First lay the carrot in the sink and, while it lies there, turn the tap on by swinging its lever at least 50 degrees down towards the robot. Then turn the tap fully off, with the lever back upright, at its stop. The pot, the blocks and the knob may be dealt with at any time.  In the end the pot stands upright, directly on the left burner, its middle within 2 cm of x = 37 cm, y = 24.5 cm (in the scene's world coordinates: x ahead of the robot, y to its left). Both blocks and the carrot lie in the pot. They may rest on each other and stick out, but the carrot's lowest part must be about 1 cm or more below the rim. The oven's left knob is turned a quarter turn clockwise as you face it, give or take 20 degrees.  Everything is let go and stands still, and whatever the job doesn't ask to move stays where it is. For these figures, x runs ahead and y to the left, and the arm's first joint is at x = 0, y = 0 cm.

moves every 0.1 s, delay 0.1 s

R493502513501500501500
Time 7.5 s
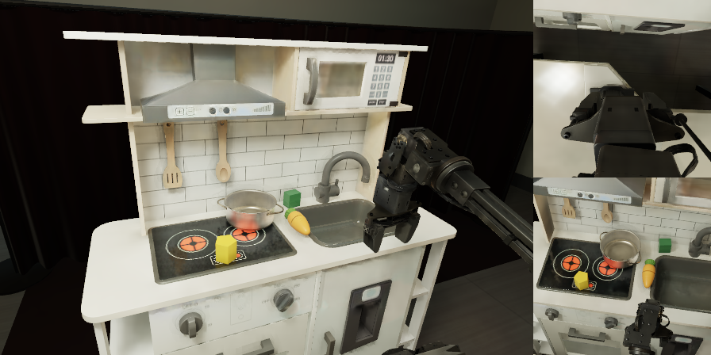C523 R551579359500600509409504458051

R485504528503501502500
R482505535
R485504526500499501500
R485505527501500501500
R481506532503500502500
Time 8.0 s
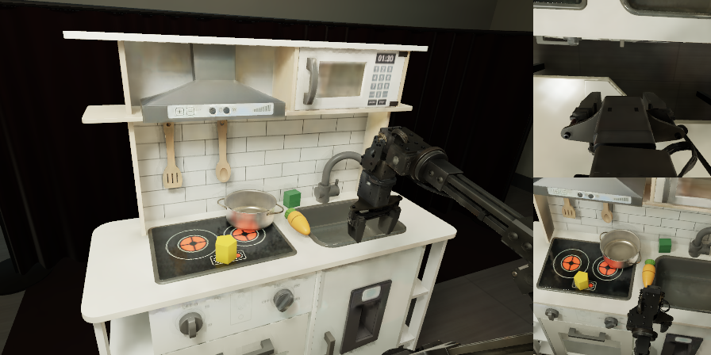C523 R547581369499599511408504460051

R479508535502500502500
R484506525
R484507526501499501500
R481508532503500502500
R479510534502500502500
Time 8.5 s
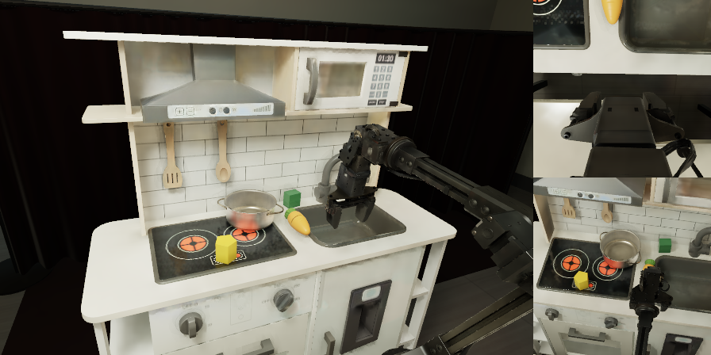C523 R540583383497599516408504462051

R483508525
R483510525501500502500
R480511530502500503500
R480513532502500502500
R484512525
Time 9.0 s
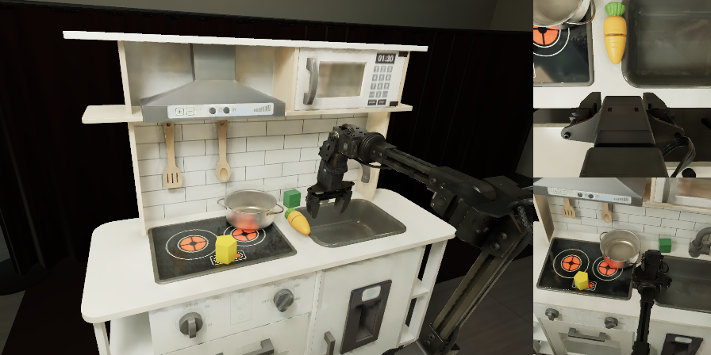C523 R533586396495598520407502463051

R486513519501500501500
R487513517
R489514515
R490512513501500501500
R491510511
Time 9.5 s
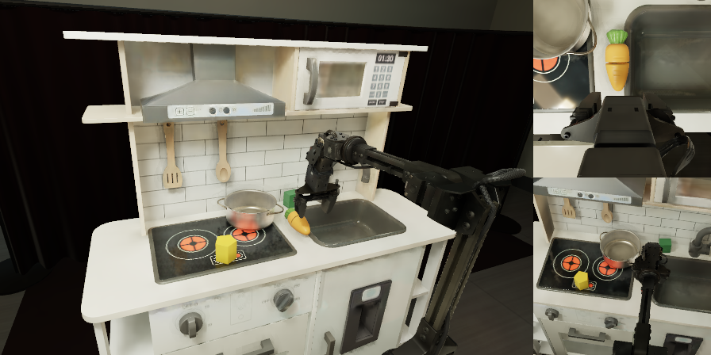C523 R529592405494598521407502464051

R492507509
R492506508501499501500
R492506507
R492506507501500502500
R492506508
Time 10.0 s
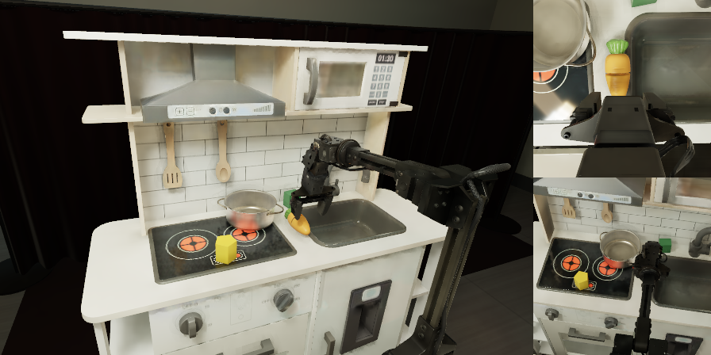C523 R527594408493597522407501464051

R493505506
R494503504
R495502503
R495502502
R495502502
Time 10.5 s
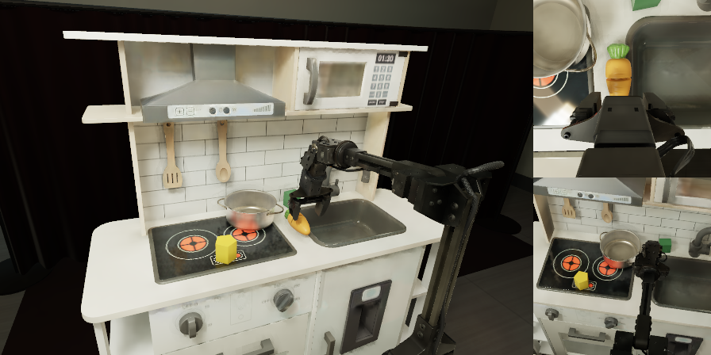C523 R527596409493597522407501464051

R496501501
R497501501
hold
hold
hold
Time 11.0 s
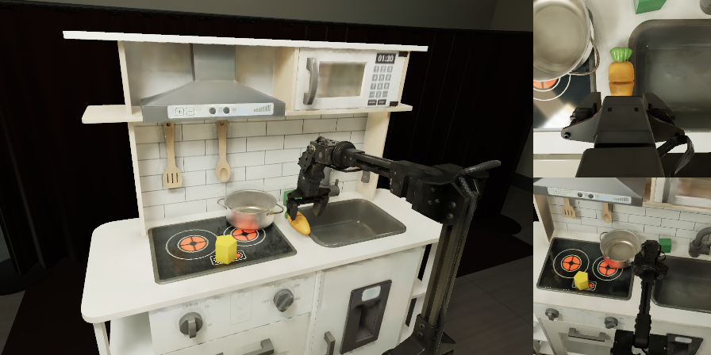C523 R525596410492597523407500464051

hold
R500508500
R500515500
R500517499
R500516498
R500513498
R501512497
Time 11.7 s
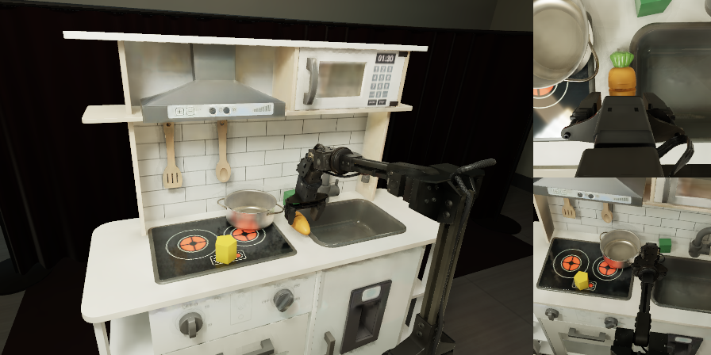C523 R524600411490596525407500464051

R501510498
R501509498
R501509498
R502510498
R502507498499500499473
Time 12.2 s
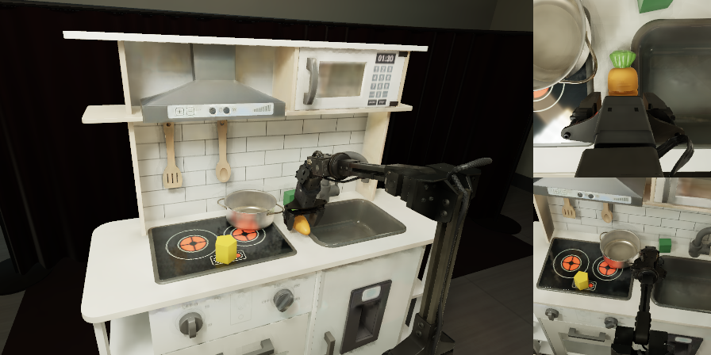C523 R524604411490596525407500464051

R501505497499500499473
R502503498500500499484
R501503498499499499489
R502503498499500499489
R502503497499500499489
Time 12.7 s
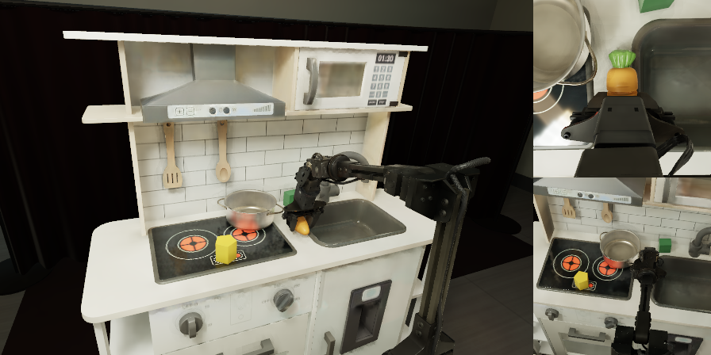C523 R524604411490596526407500464035

R502502497
R501502498
R501502498
hold
R511486502
R521470506501499500490
R532477512503501501490
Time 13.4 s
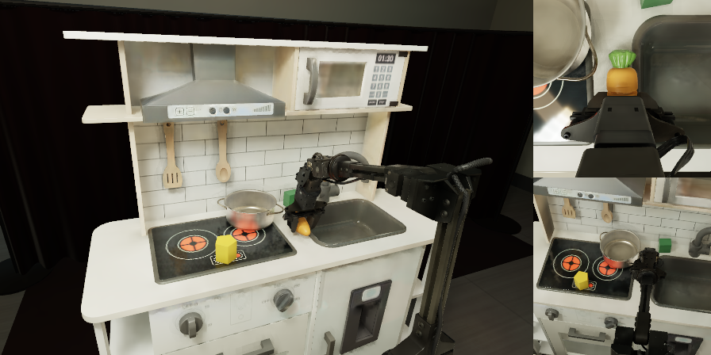C523 R525604410491597522408501462035

R538490517506503503490
R540497516506503502490
R540501516506504502490
R540506515504504502490
R539508514504504502490
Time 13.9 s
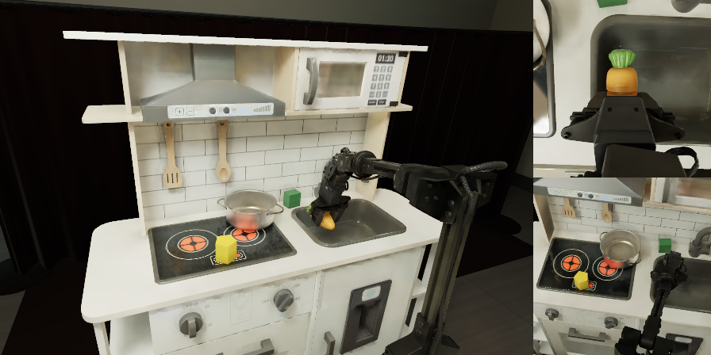C523 R540602415489596527408501460035

R536515513504504502490
R531521511503503501490
R527520510502503501490
R521513507502503501490
R514512505502503501490
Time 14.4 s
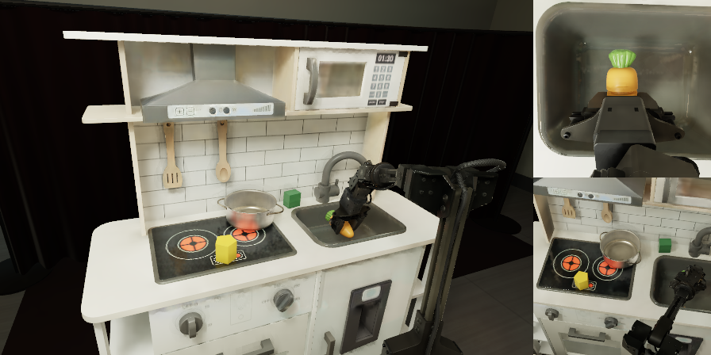C523 R552611419487594531408501461035

R508512503
R506511502
R506509503
R506506504
R506506503
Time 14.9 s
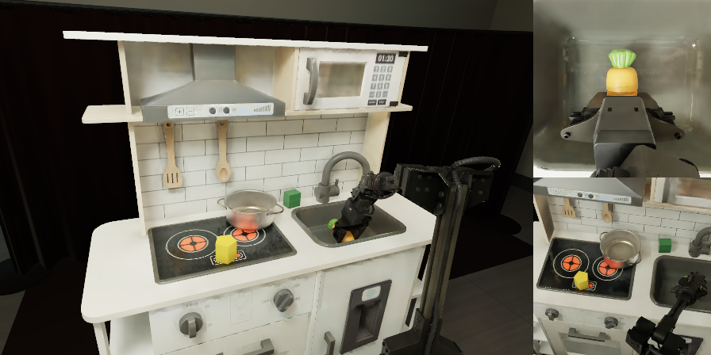C523 R553617420487594532408500462035

R506504503
R506504503
R506504504
R506503504
R506501503501501500514
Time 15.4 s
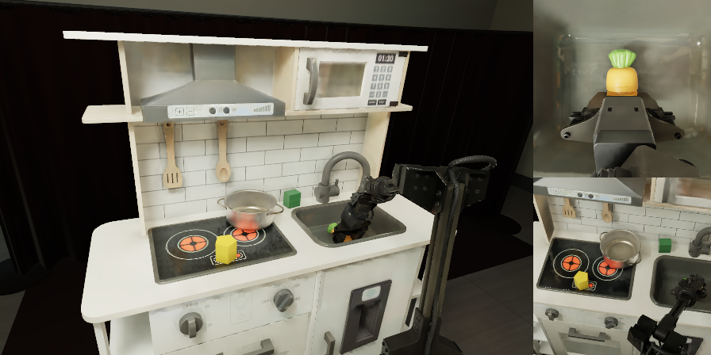C523 R553619420487594533408500462035

R505500502501501500513
R505500503501502500509
R506498504
R506498503
R505498503
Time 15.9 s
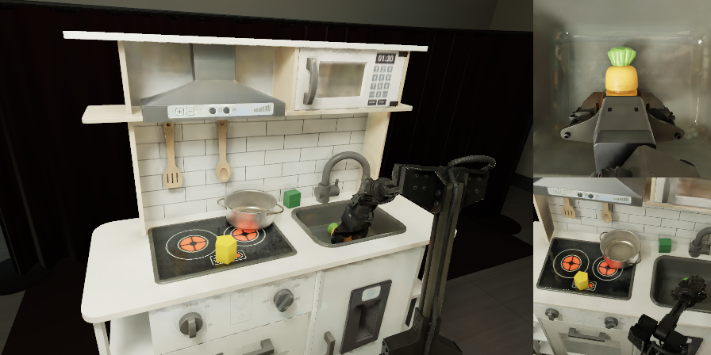C523 R554620420487594532408500462047

R502499502
R501499502
hold
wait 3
R500480501
R501460502
